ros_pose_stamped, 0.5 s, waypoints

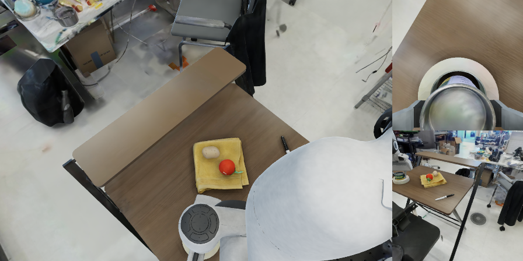R 388 282 51, -2 -1 -100, 59 -81 -1, 63. Camera 349 324 812, 36 -29 -89, -64 -77 -1
pose: {position: {x: 0.3881, y: 0.2817, z: 0.0514}, orientation: {x: 0.951, y: 0.308, z: -0.012, w: 0.001}}
gripper: {position: 0.0628}

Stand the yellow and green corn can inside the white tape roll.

pose: {position: {x: 0.3923, y: 0.2847, z: 0.0454}, orientation: {x: 0.951, y: 0.308, z: -0.010, w: 0.001}}
gripper: {position: 0.0570}
